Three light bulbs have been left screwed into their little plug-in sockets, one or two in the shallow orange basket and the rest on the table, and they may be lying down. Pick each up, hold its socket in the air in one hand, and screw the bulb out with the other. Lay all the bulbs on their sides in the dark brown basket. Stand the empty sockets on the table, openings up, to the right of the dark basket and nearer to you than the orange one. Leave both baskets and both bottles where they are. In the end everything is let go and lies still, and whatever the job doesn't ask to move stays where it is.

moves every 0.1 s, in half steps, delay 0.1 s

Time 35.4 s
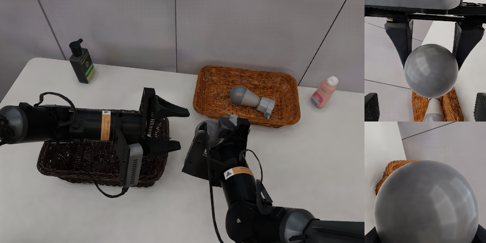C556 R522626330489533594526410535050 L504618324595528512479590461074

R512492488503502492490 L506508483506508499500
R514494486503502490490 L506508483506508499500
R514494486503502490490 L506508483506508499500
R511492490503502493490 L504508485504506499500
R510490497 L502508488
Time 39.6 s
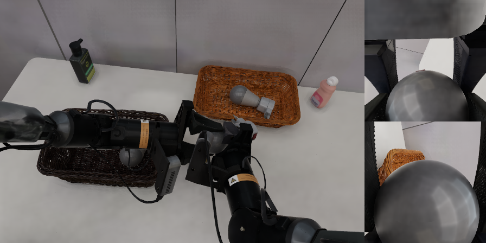C556 R525626327492533594520408534050 L521623321596526507477592468058

L498502500498500500494
L498502498498500500494
L498502500498500500504
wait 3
R500498500500500500514
R500498500500500500513
R500500500502500500510
hold
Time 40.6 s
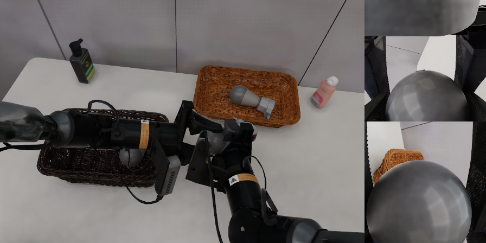C556 R525625327492533594520408534062 L521623321596527507477591466058

hold
hold
R509508505503488504500
R518512512503478508500
R513510508501482506500
R511512505501480506500
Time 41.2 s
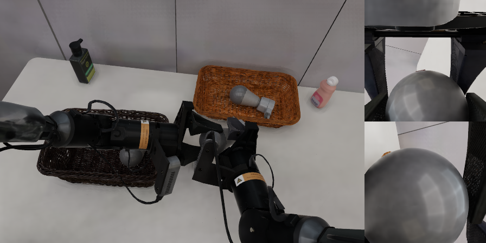C556 R527625329486529595520407532062 L521624321596527507477591466058

R513514504499480506500
R517516504499478506500
R510516499499484504500
R508516499497486505500
R512516502499488504500
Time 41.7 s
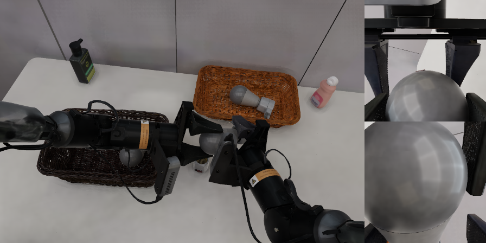C556 R529626330473526593520407532062 L521624321596527507477591467058

R517516504499488504500
R517518504499486504500
R512516500498490502500
R506514499498494500500
R506514497
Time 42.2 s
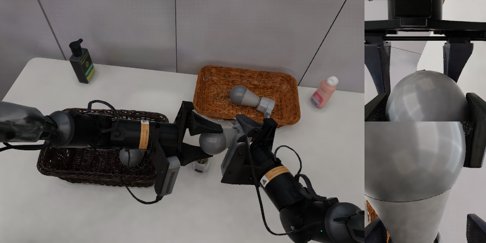C556 R531627332464523590520407532062 L521624321596527507477591467058

R506514497
R508514499
R508514499
R508512499
R504508499
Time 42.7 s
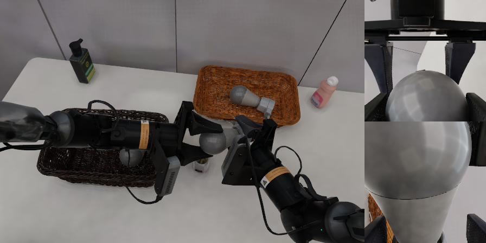C556 R531628331463523590520407532062 L521624321596527507477591467058

R502504500
hold
hold
R502502500498500500460
R502502500498500500460
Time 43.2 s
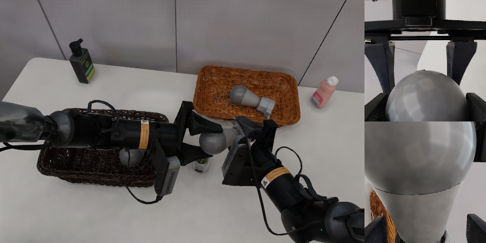C556 R531628331463524590520408533055 L521624321596527507477591467058

R500502500498500500460
R500500500500500500463
R500498500500500500463
R500500500500500500463
L500502500503484506500
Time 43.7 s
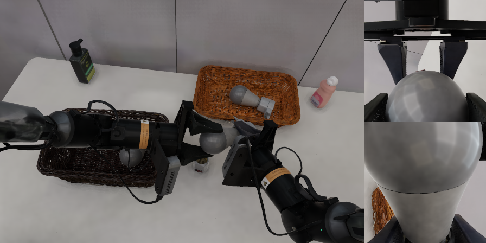C556 R531628331463525590520408533038 L521623321596526507477592467058

L500502502508470511500
L499502504508458515500
L497502507510454517500
L495502507510454517500
L495502507510454517500
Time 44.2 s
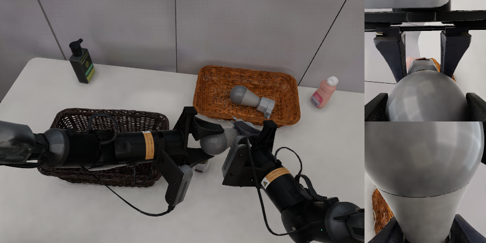C556 R531629331463525590520408534038 L521624321590532529478592467058

L495502507465454493500
L493502505423452469500
L496500503393452447500
L496500501382450438500
R504498501 L496500501377450435500
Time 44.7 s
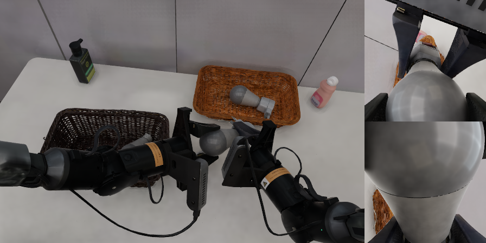C556 R531629331463525589518408534038 L521624321582536544504574432058

R505498503 L496500501377450433500
R516502510 L496500501377448433500
R524506515 L494500503382450436500
R524506515 L494500503416464453500
R527506516 L492500503432470463500
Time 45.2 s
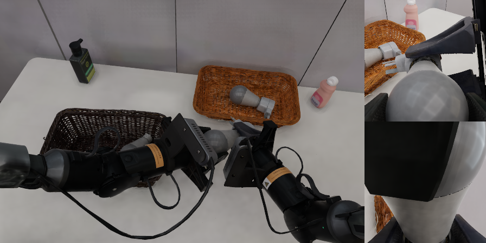C556 R532629331461525588519408535038 L521624321582536544550492413058

R529506518502506500490 L493500505443474470500
R529506518 L491500505443476470500
R531504518502506498490 L491500505445476472500
R527504516 L491500505456480478500
R512500512 L494502501447478471500
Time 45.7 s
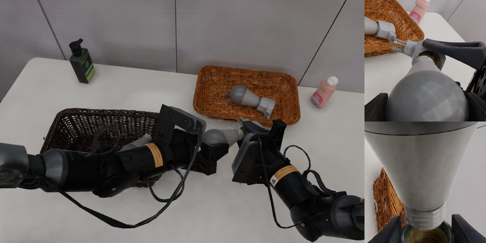C556 R537631333464526590522409535038 L521623321582536545557450435058

R506498511505496495490 L494502499432472463500
R501494510506494497490 L496500499447478471500
R497490508508494497490 L498498498471488484500
R493490507508496497490 L498498498491498495500
R493488505508496497490
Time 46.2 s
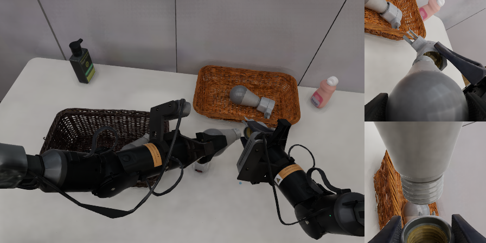C556 R540633334465527590522409536038 L520624322581536545554424464058

R493490507506496497490
R493490505506496497490
R493492505506496497490
R494494503504496497490
R496496501
